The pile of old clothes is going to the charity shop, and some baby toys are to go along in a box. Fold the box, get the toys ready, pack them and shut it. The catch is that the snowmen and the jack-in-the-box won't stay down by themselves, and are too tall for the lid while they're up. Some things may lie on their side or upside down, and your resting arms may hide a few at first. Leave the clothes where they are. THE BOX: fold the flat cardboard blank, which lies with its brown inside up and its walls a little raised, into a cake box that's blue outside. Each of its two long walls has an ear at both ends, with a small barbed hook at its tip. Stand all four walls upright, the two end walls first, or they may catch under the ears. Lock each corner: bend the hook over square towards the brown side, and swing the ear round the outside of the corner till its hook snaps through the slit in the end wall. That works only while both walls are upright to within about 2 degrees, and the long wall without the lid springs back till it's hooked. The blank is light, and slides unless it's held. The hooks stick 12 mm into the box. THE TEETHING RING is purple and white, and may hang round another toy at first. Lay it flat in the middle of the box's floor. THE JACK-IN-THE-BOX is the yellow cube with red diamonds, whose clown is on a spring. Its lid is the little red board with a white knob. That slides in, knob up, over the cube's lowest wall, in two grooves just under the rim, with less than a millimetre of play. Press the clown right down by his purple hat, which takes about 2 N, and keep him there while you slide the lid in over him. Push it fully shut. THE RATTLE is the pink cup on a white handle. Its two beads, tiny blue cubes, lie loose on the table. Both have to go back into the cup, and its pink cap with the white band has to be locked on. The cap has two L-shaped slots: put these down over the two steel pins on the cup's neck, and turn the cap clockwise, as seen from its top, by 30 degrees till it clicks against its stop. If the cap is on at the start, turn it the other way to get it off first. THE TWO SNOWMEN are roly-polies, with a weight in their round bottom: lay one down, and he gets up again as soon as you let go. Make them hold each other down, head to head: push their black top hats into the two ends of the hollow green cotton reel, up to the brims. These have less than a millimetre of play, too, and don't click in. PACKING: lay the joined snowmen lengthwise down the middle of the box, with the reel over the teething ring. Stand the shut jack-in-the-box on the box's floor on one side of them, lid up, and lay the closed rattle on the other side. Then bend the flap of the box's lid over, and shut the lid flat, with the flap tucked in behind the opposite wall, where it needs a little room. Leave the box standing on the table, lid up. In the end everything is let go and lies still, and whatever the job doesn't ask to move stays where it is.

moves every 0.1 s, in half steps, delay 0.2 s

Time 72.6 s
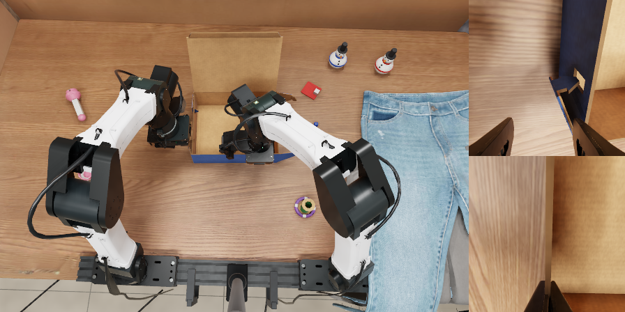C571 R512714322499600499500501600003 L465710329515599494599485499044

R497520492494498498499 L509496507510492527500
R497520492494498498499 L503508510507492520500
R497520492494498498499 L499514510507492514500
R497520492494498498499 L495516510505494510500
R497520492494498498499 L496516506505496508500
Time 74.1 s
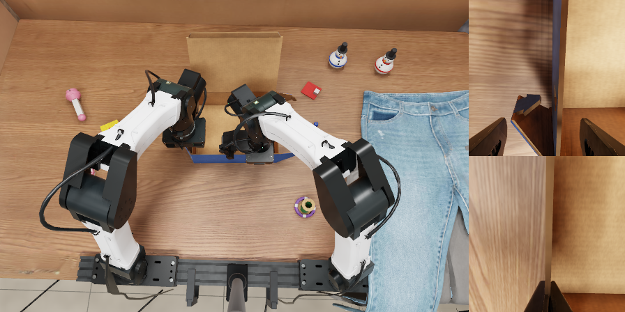C571 R512714322499600499500501600003 L468714330500600498600500500048

R497520492494498498499
R497520492494498498499
R497520492494498498499
R497520492494498498499
R497520492494498498499
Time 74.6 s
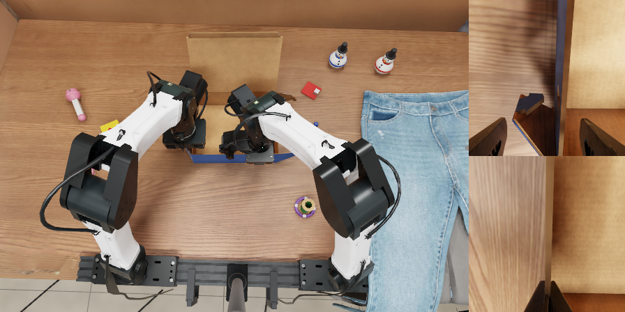C571 R512714322499600499500501600003 L467714329499600498600501501048

R497520492494498498499
R497520492494498498499
R497520492494498498499 L506500502500500500493
R497520492494498498499 L512500501500500500493
R497520492494498498499 L516500503500500500486
R497520492494498498499 L512500503500500500486
R497520492494498498499 L508498505500500498486
R497520492494498498499 L509496507500500498486
R497520492494498498499 L510496507500500496486
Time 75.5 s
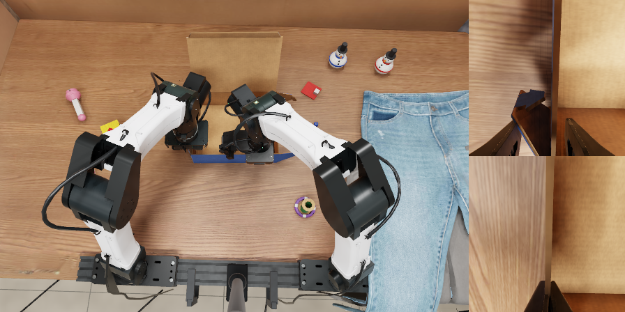C571 R512714322499600499500501600003 L468715329497600498600503501025

R497520492494498498499 L510496507500500496489
R497520492494498498499 L510496505500500496491
R497520492494498498499 L506498506500500498493
R497520492494498498499 L500498506
R497520492494498498499 L500498506
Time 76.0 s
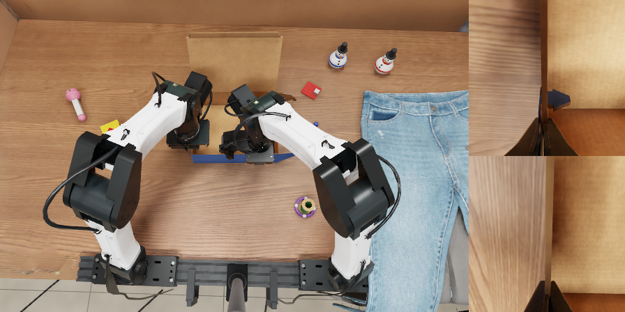C571 R512714322499600499500501600003 L470715329499600498600501500005

R497520492494498498499 L500498506
R497520492494498498499 L500498504
R497520492494498498499
R497520492494498498499 L496498502500500500540
R497520492494498498499 L492498503502500500540
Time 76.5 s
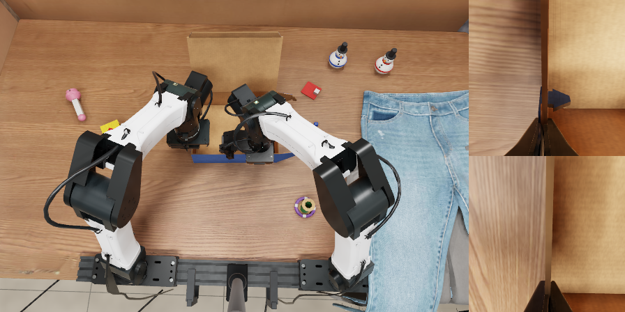C571 R512714322499600499500501600003 L470715329499600498600501500005

R497520492494498498499 L490498501502500500523
R497520492494498498499 L488498499
R497520492494498498499 L490498499
R497520492494498498499 L490498499
R497520492494498498499 L490498497
R497520492494498498499 L490498499
R497520492494498498499 L490498497
R497520492494498498499 L492498497
R497520492494498498499 L494498494
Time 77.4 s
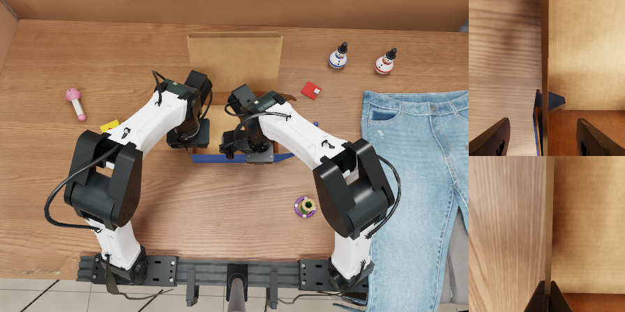C571 R512714322499600499500501600003 L470715330499600498600501500044

R497520492494498498499 L496496494
R497520492494498498499 L496494496
R497520492494498498499 L498492500
R497520492494498498499 L498492502
R497520492494498498499 L500496502
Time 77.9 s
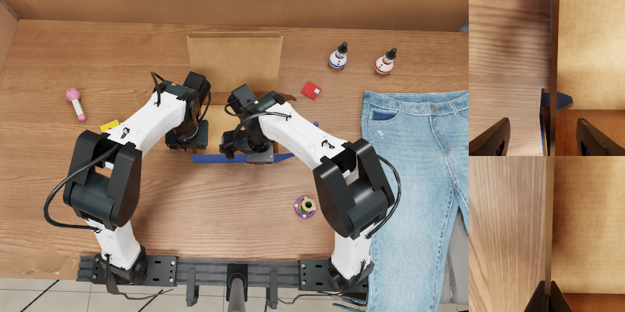C571 R512714322499600499500501600003 L469715329499600498600501500044

R497520492494498498499
R497520492494498498499
R497520492494498498499
R498516494494498498499 L500478500
R498510496494498498499 L500458500
R498506498494498498499 L502440506
R498500500494498498499 L509426519506500496500
R498500500494498500529 L509444521508500495500
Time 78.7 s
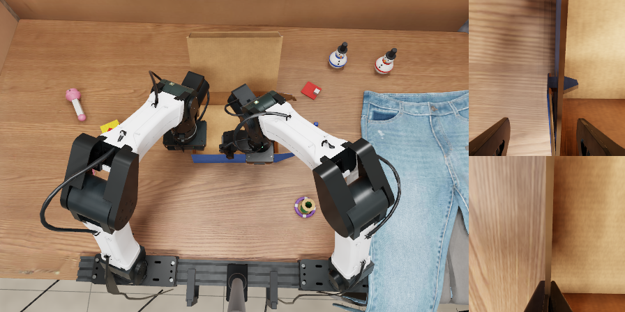C571 R512714322499600499500501600003 L468713327497600496600503500044

R500502498496498500529 L507468518506500496500
R496498500498498500517 L507486512
R496492502 L505490510
R496492504 L507490510
R496492504 L507490510
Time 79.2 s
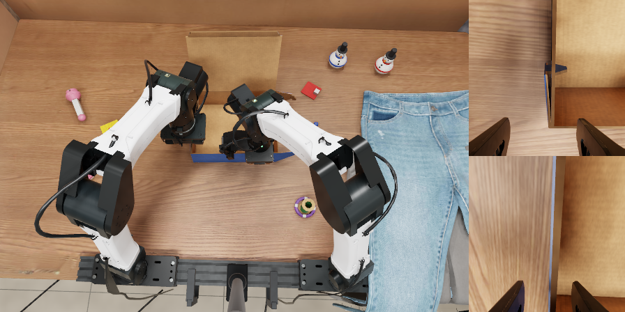C571 R513716322500600496499504600030 L468706329498600498600502500044

R494492504 L507494508
R494492504 L504498504
R504474504
R516456501 L502504500
R522440505 L502504500
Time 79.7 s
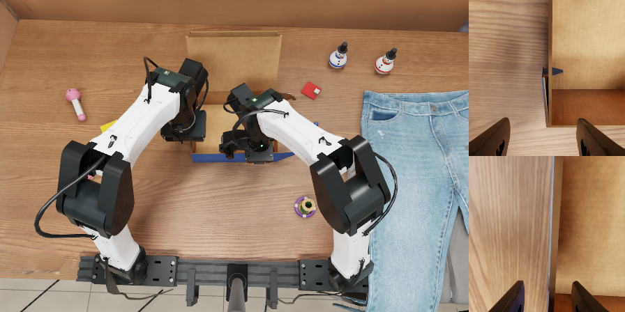C571 R512715322501600496499504600030 L468704330499600499600501500044

R523428511506500504500 L500504500
R521428513509516507470 L504494498498510500492
R521436515509530511470 L508484495498520500492
R525448510505544512492 L514488495500534500500
R524456506501552510500 L518496495502544500500
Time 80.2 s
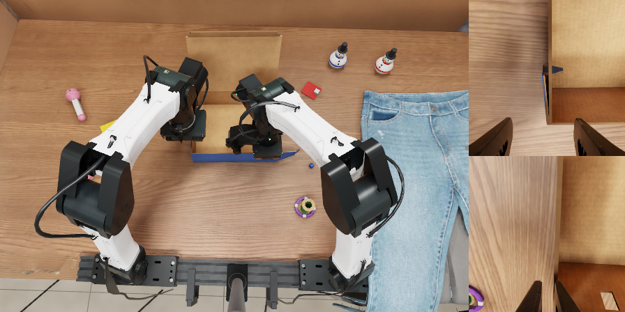C571 R518707322501600492502508600005 L468703330499600499600501498039

R522460507501556510500 L519504491500550500500
R520462507503556510500 L521504487500554500500
R520466507503558510500 L523506484500556500500
R522470505501558510500 L523508484498556500500
R524476500499558510500 L523508484498556500500
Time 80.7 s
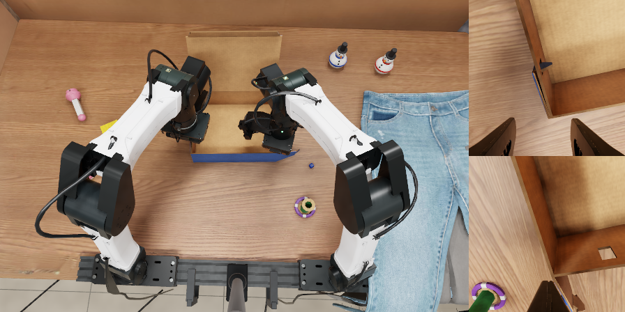C571 R524703324494599490535511593000 L470702329499600499595501470037

R526482496497558508500 L523510484500558500500
R528486492497558508500 L523512484500558500500
R527492490495558508500 L523512482498558502500
R527494490495558508500 L521514481498558502500
R526496494495558508500 L521516481498558502500
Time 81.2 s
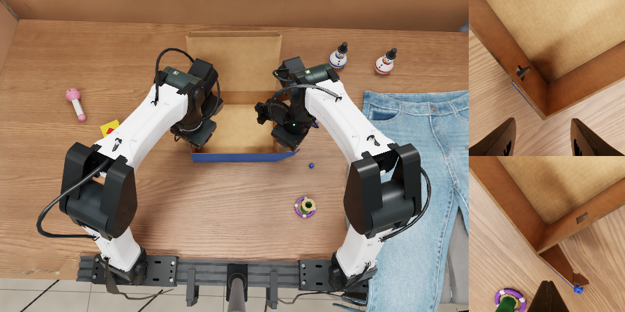C571 R530701325486599490564516575000 L474702328499600500580501441037

R526496492495558508500 L519516481498556502500
R526498492495558508500 L519518479496556502500
R526500492494558506500 L519520479496556502500
R526504492494558506500 L519520479496558502500
R526510492494558506500 L519522477496558502500
